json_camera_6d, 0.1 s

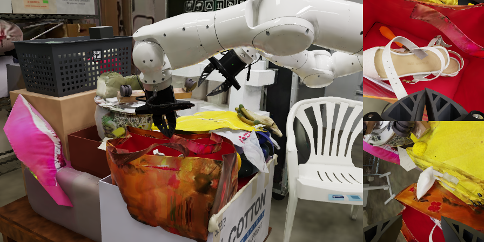R 75 -103 1078, -68 62 39, 70 71 8, 39. L -35 36 933, 16 79 59, 99 -12 -11, 8. Camera 764, -1 -96 -29
{"right": {"position": [0.075, -0.103, 1.078], "rotation": [0.226, -0.326, 0.918, 0.696, 0.714, 0.082], "gripper": 0.039}, "left": {"position": [-0.035, 0.036, 0.933], "rotation": [0.015, -0.601, 0.799, 0.988, -0.115, -0.105], "gripper": 0.008}}

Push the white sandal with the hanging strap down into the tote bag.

{"right": {"position": [0.075, -0.103, 1.078], "rotation": [0.226, -0.326, 0.918, 0.695, 0.714, 0.082], "gripper": 0.040}, "left": {"position": [-0.030, 0.067, 0.974], "rotation": [0.034, -0.561, 0.827, 0.979, -0.149, -0.141], "gripper": 0.007}}
